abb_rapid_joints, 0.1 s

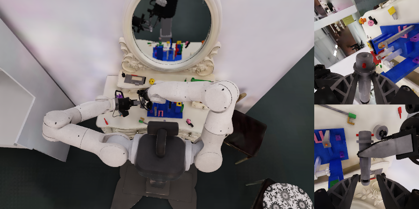R joints 58 -85 -40 -114 27 2 26, 380 108 265, 40 35 -85, -2 93 37, 35. L joints -52 -19 87 -113 56 -14 44, 356 125 218, 26 -93 -26, 39 35 -85, 20. Camera -199 12 1242, 47 2 -88, 6 -100 1
T_ROB_R: MoveAbsJ [58.1,-84.7,-40.1,-113.6,27.2,2.2,26.4], vmax, fine, tool0;
T_ROB_R: g_MoveTo 35.4;
T_ROB_L: MoveAbsJ [-52.2,-18.9,86.7,-113.3,55.7,-14.1,43.6], vmax, fine, tool0;
T_ROB_L: g_MoveTo 20.3;

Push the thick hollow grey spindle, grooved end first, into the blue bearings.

T_ROB_R: MoveAbsJ [56.9,-85.3,-40.6,-112.9,26.7,2.0,25.8], vmax, fine, tool0;
T_ROB_L: g_MoveTo 0.0;
